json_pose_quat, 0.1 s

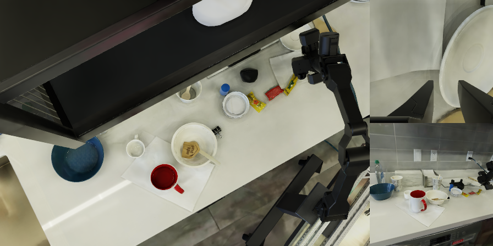R 403 -390 47, 43 -37 -82, 73 -40 56, 19. Camera 466 217 1358, 8 -11 -99, -78 -62 0
{"arm": {"position": [0.403, -0.390, 0.047], "rotation": [0.279, 0.830, 0.472, 0.102], "gripper": 0.019}}

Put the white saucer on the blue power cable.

{"arm": {"position": [0.396, -0.370, 0.073], "rotation": [0.283, 0.828, 0.473, 0.106]}}
